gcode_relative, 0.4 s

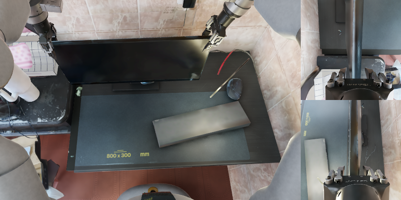R 614 -209 333, -1 32 -95, 100 1 0, 50. L 614 354 323, -2 6 -100, -100 0 2, 50. Camera 92 16 992, 41 -2 -91, -5 -100 0

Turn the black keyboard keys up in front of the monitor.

T1 G91 G1 X-2.0 Y-22.1 Z3.0 A0.1 B0.0 C0.1 S50.5
T2 G91 G1 X-2.0 Y21.9 Z2.6 A0.0 B0.0 C0.0 S50.5
